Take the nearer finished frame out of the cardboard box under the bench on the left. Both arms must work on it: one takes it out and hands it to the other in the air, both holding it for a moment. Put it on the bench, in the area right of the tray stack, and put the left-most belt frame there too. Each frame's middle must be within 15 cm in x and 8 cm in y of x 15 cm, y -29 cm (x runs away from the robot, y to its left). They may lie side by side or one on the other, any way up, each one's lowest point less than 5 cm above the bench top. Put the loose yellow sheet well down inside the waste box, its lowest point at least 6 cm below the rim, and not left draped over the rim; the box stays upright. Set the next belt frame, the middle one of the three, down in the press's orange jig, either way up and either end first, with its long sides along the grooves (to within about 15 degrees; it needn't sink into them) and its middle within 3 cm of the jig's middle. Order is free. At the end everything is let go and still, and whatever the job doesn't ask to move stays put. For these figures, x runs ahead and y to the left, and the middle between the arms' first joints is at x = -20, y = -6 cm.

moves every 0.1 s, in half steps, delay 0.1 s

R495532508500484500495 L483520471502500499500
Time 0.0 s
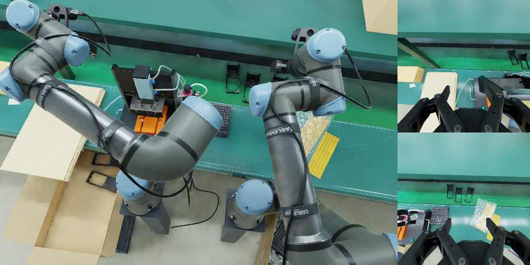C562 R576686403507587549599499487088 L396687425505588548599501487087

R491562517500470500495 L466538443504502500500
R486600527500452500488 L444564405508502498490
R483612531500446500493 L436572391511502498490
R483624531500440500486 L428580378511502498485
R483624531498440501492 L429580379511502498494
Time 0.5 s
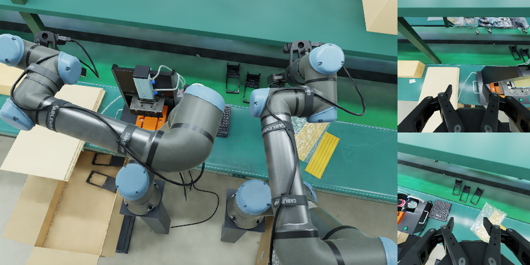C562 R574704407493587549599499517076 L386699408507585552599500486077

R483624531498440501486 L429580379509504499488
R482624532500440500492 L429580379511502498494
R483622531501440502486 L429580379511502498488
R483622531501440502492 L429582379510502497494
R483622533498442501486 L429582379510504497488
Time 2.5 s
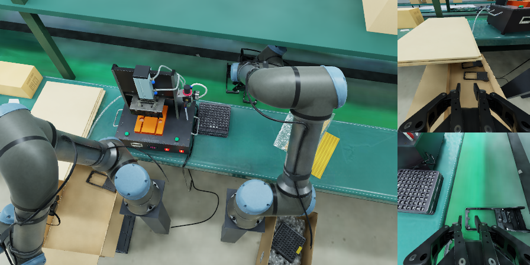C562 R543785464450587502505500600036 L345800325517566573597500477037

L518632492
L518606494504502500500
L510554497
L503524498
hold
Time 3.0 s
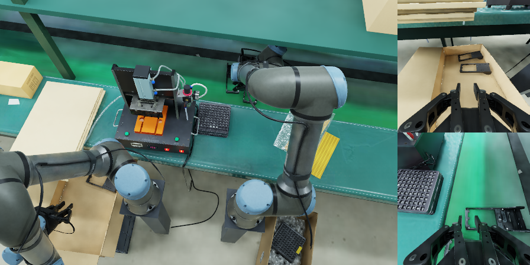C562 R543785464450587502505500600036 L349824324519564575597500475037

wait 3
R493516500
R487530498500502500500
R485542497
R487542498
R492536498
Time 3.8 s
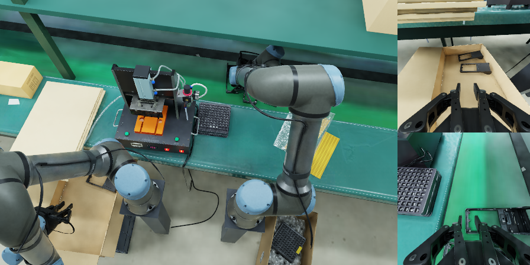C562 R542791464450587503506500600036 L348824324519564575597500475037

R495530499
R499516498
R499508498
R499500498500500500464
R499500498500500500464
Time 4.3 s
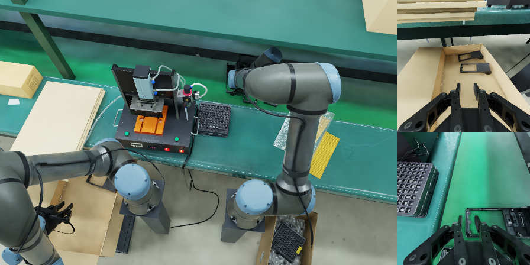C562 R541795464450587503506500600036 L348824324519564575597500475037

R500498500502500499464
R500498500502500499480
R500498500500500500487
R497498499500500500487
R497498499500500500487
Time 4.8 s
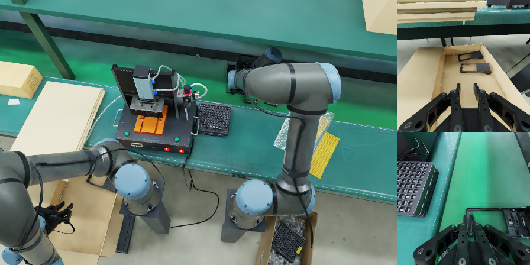C562 R541795464450587503506500600013 L348824324519564575597500475037

hold
hold
hold
R501472497
R500446496
R500416481500502500490
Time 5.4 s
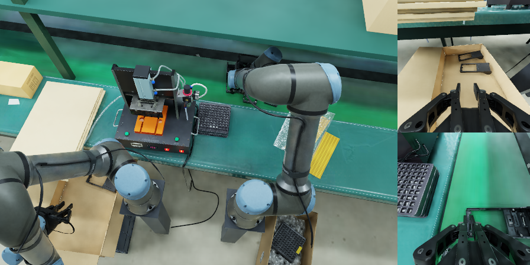C562 R541793463450587503506500600013 L348824324519564575597500475037

R502404468
R516430421500514500490
R528466382500522500490
R538496352500530500490
R538498352500528500490
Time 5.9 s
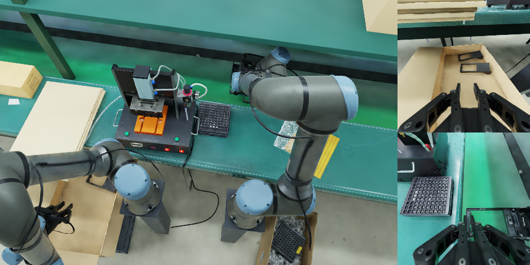C562 R544779447451587508515500599013 L348824324519564575597500475037

R540502351500530500490
R540502351500530500490
R540500351500530500490
R540500351500528500490
R538504352500528500490
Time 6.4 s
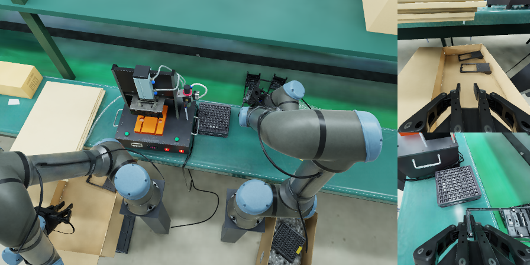C562 R553779413454587519538500593013 L348824324519564574597500475037

R537506355502528499490
R526536399502520499490
R514562445500512500490
R505572485
R502558492
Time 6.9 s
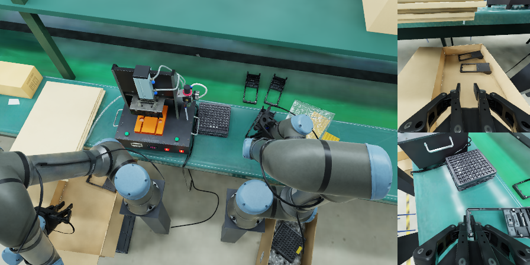C562 R559786389458587526552500585013 L348824324519564574597500475037

R500530500
R499514498
hold
hold
R500500500500500500523
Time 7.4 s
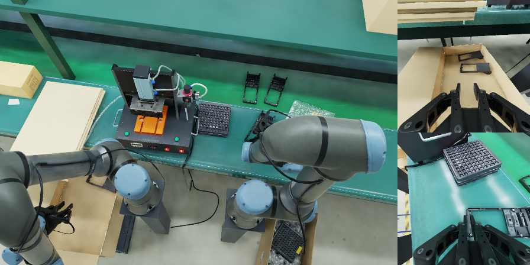C562 R559792389458587526552500585013 L348824324519564574597500475037

R500500500500500500523
R500500500500500500523
R500500500500500500515
hold
hold
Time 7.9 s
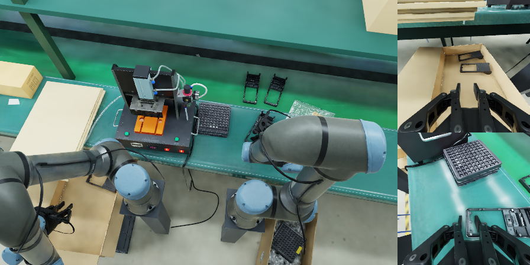C562 R559792389458587526552500585036 L348824324519564574597500475037

hold
R500474500
R500450500
R504432535502518499509
R506436566502536499509
R508462604500558500522
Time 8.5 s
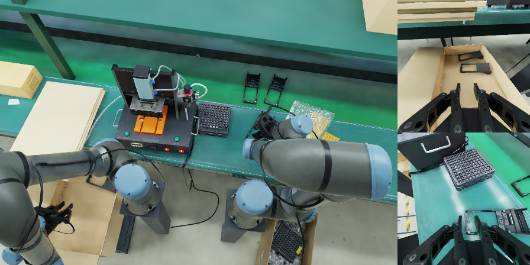C562 R559783392459587529558500582040 L348824324519564574597500475037

R508482620500568500514
R509502629500574500526
R509502629500574500515
R509504629500574500525
R510506631500574500513
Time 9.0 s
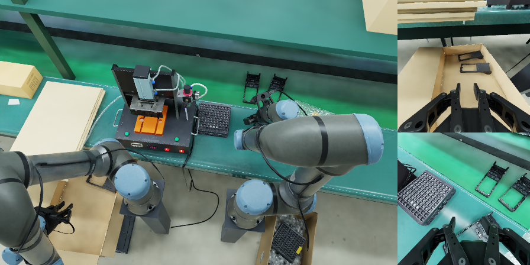C562 R561780419480587546592500540070 L348824324519564574597500475037

R511516633500574500516
R509526634500572500505
R508528609500556500505
R505526583500542500500
R505516539500520500500
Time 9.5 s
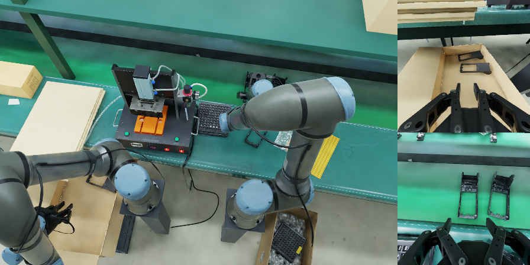C562 R564784447506587550599500488087 L348824324519564574597500475037

R500508516500508500500
hold
hold
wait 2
R503516505
R505532509
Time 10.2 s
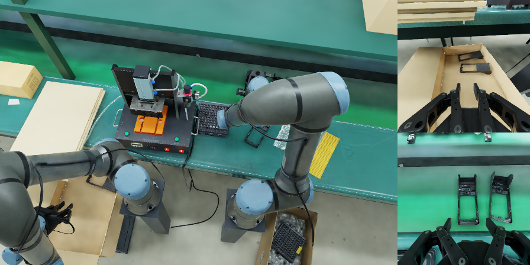C562 R564785451509587549598500482087 L348824324519564574597500475037

R506544510
R503542510
R501536506
R499530503
R500516500
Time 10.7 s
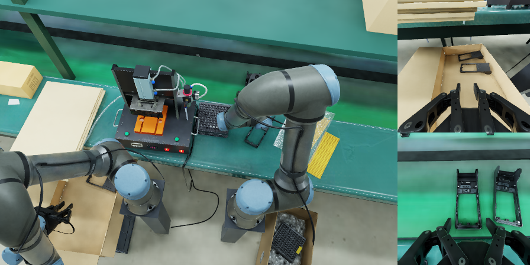C562 R565794453509587549598500482087 L348824324519564574597500475037

R500508500
R500500500500500500460
R500500500500500500460
R500500500500500500460
R500500500500500500460
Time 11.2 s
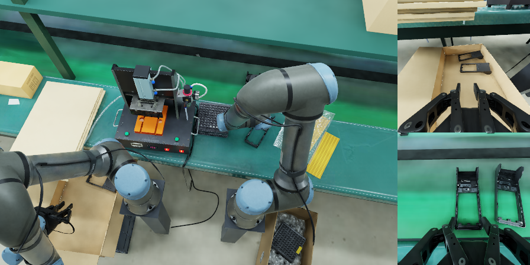C562 R565795453509586549598500482071 L348824324519564574597500475037

R500500500500500500460
R500500500500500500460
R500500500500500500460
hold
R500474500
R500448500
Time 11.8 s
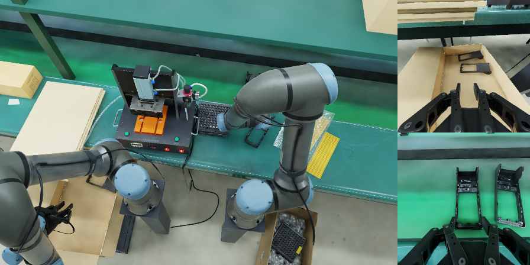C562 R565795453509587549598500482070 L348824324519564574597500475037

R498410489500498500490
R498392480500494500490
R493400432500482500490
R488422393500474500490
R486446358500466500490
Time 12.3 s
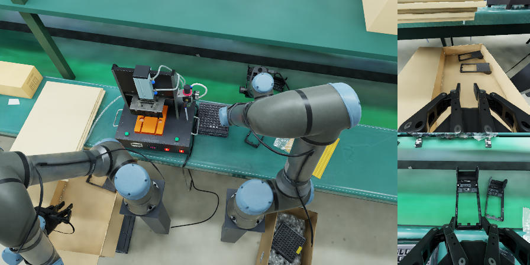C562 R564776445506587549599500488070 L348824324519564574597500475037

R485450356501464502490
R486456350500462500490
R486456350500464500490
R484456351500462500490
R480458352501462502490
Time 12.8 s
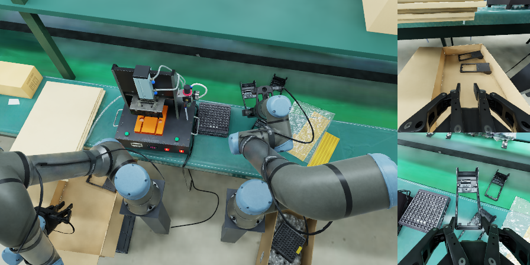C562 R561764408490587549598500520070 L348824324519564574597500475037

R460462357500454500490
R441466361500448500490
R408476380500440500490
R391484397501436502490
R372494417500434500490
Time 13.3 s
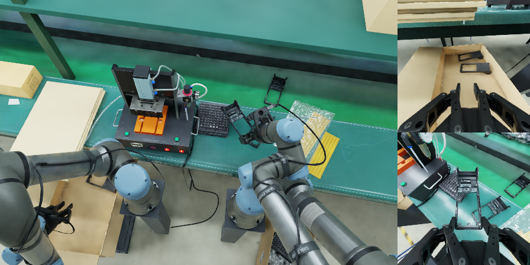C562 R545757378471587540581500558070 L348824324519564574597500475037

R369496428502434499490
R362500435502436499490
R359498439501438502490
R352500455500460500490
R348500471500482500490
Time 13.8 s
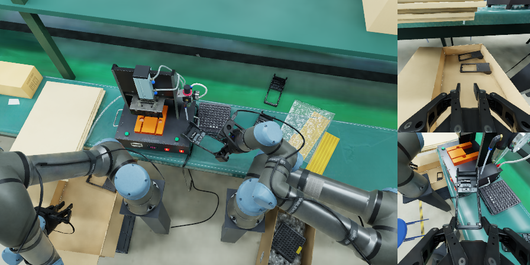C562 R517757364456587524548500588070 L348824324519564574597500475037

R356500497500512500490
R373500512500530500490
R403500525500540500490
R421500523500538500490
R422498532500548500490
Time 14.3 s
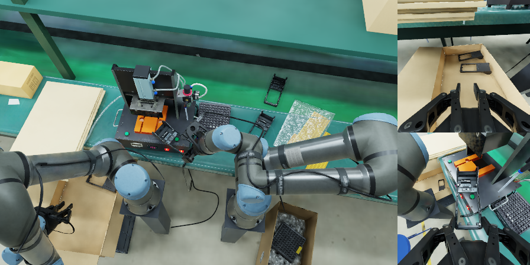C562 R488757365460587530559500581070 L348824324519564574597500475037

R407500539500558500490
R399500546500566500490
R402502546500564500490
R405502547500566500490
R407504550500566500490
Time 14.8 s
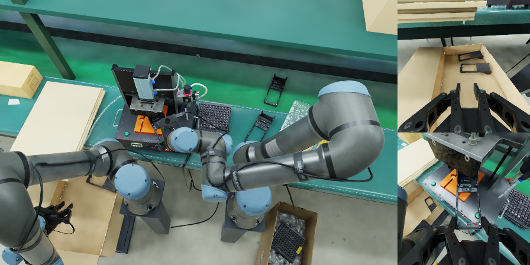C562 R468757374477587545589500545070 L348824324519564574597500475037

R411504550500566500490
R412506552500566500490
R426504544500558500490
R436504538500550500490
R466502520500526500490
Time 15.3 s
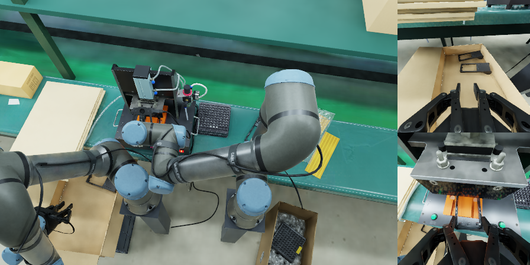C562 R448758385501587550600500497070 L348824324519564574597500475037

R484502509502510499490
hold
hold
hold
hold
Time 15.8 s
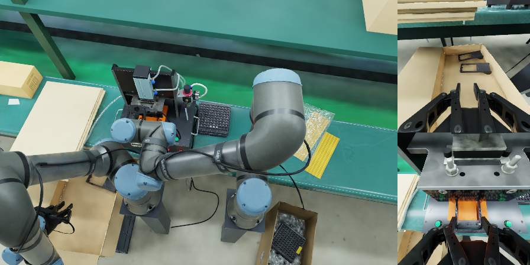C562 R445759387506586550599500489070 L348824324519564574597500475037

R499510503
R499518505
R499522505
R500520504
R501512502
R501506502
hold
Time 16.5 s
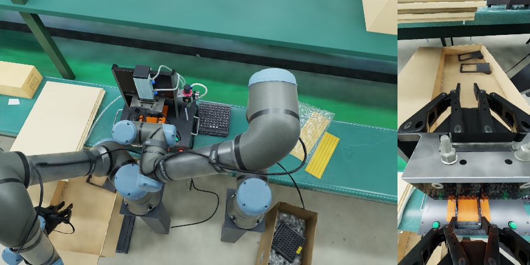C562 R445762387506586550599500489070 L348824324519564574597500475037

hold
R500500500500500500518
R500498500500500500518
R500500500500500500518
R500500500500500500514
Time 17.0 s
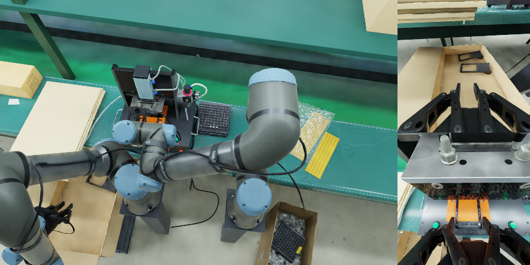C562 R445762387506586550599500489080 L348824324519564574597500475037

hold
hold
hold
R499476491
R498454480
R532424472491490501500
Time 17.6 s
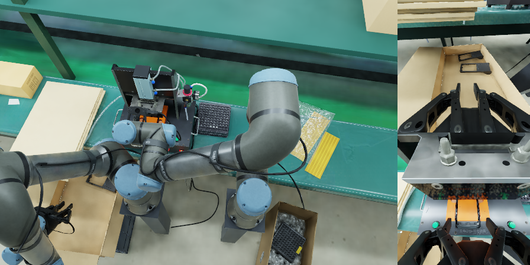C562 R445759386506586550599499489087 L348824324519564574597500475037

R568414469484480500500
R609412473477470500500 L503516517500502500500
R622420474474466499500 L505532532502506499500
R631424483474462499500 L511560561503510498500
R628424489476460498500 L512576576503514498500
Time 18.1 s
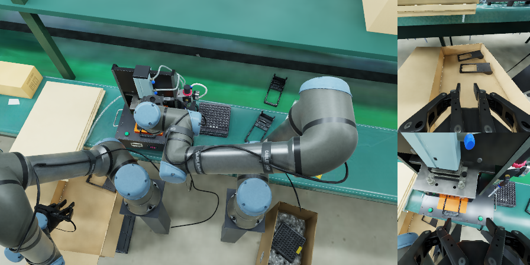C562 R464742381498593537600499508087 L349828327521563574596500473037

R623424508484456500500 L514580594503512498500
R617422521491454501500 L513570601503510498500
R609420540499450503500 L512554602
R603422548502450503500 L512542600
R601424557505448504500 L511534598
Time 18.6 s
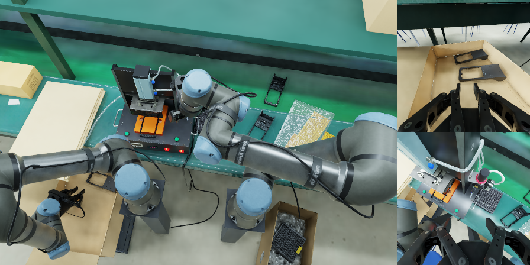C562 R491725385487596526590500543087 L352844349527561574594500466037

R599424558505450504500 L511532598
R599422558506448506500 L511528586
R599424558506450506500 L510522573
R599424558506448506500 L505512539
R599426558505450504500 L503506517
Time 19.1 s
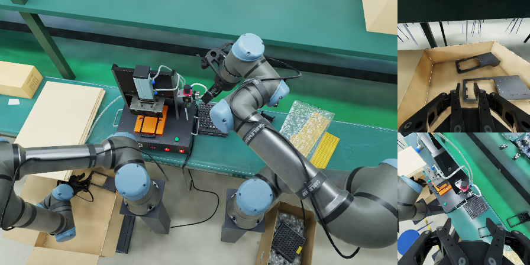C562 R514708398473594522565501576087 L354850368527561574594500466037

R587434549505456504500
R573446541504464502500
R538470522501480502500
R515486510500490500500
hold
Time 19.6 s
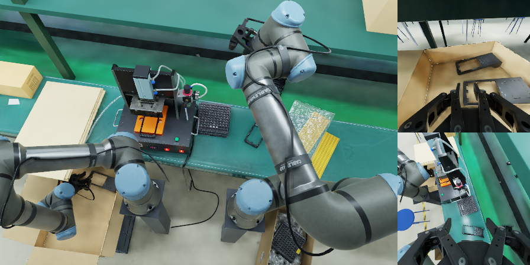C562 R530696407466593515542500591087 L354850369528561574594499466037

hold
hold
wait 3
L500518507
L497536515
L496544514
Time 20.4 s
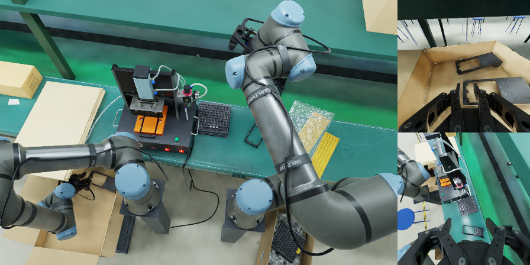C562 R530696407466593515541500591087 L354852369527561574594499466037

L498538508
L500520500
L500508500
L500498500501500502463
L500498500501500502463
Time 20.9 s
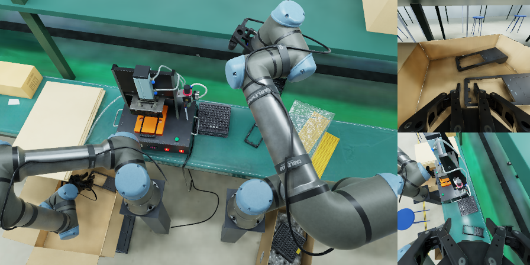C562 R530696407466593515541500591087 L354858371527561574594500466036

L498498501500500500463
L497500499500500500480
L500500500500500500486
L499500498498500501486
L500500500498500501486
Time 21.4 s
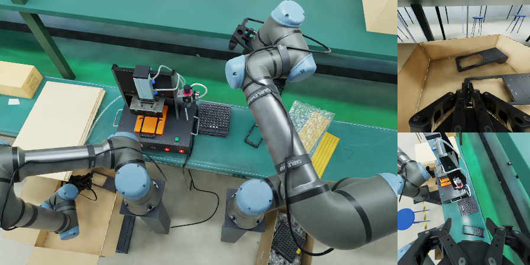C562 R530696407466593515541500591087 L354858371527561574594500466013

hold
hold
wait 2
L495476496
L490452492
L480424466500496500490
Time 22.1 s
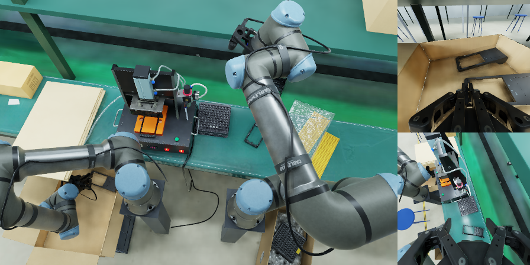C562 R530696407466593515541500591087 L354856370527562574594500466013

L472418445500494500490
L462428400500486500490
L455446373500480500490
L451456350500476500490
L450454348498476501490
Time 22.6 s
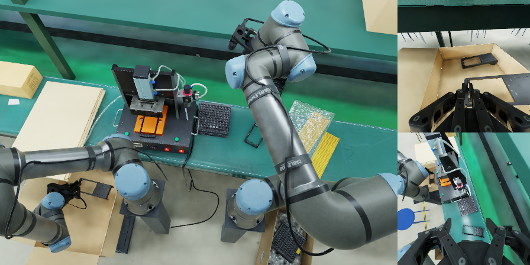C562 R530696407466593515541500591087 L347841352520561577597499475013

L452428368498480501490
L455402385498482501490
L465366433501490502490
L472350465
L479338496
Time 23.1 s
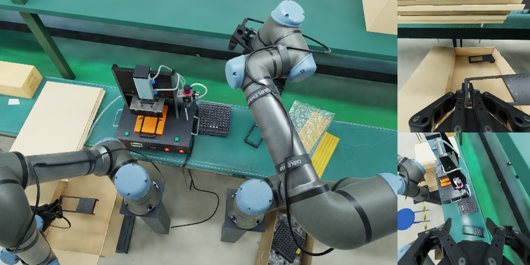C562 R530696407466593515541500591087 L337820327509561579599500489013

L480338498
L483338503
L483338507
L491338519
L497340530496500500490
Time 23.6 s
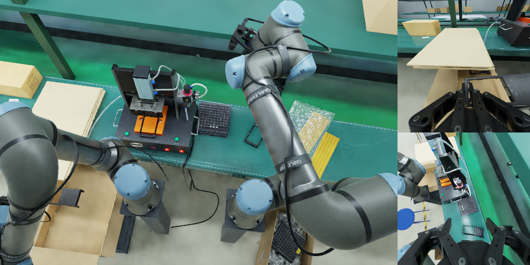C562 R530696407466593515541500591087 L334784327509561579599500489013

L510346548
L517350560
L530362578497500502490
L533368587494500501490
L543378600492500502490
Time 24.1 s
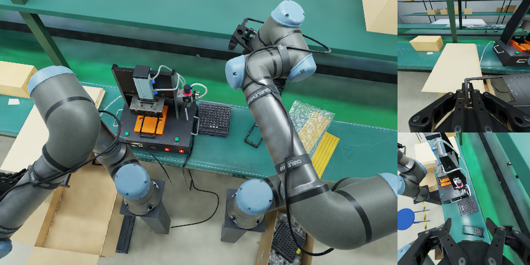C562 R530696407466593515541500591087 L337750340509563577599500489013

L547382603494500501490
L549386606494500501490
L549386606494500501490
L549386606494500501490
L549386606494500501490
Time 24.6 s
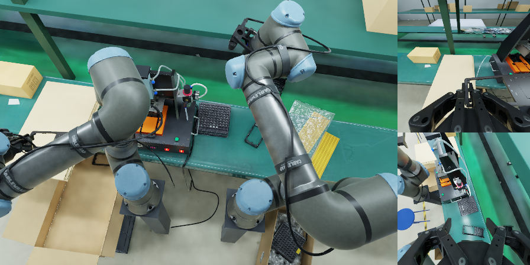C562 R530696407466593515541500591087 L348724363509567574599500489013

L549386606494500501490
L550386608494500501490
L554386607
L558390605496500500490
L572394602494500501490
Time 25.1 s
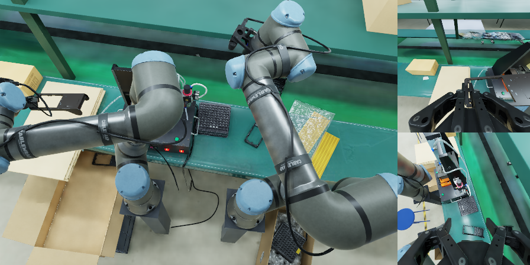C562 R530696407466593515541500591087 L359698388508570571599500489013

L583400597494500501490
L602410591494500501490
L612418583
R500476507502494503500 L627432574
R498452513502488508500 L636442566498500501490
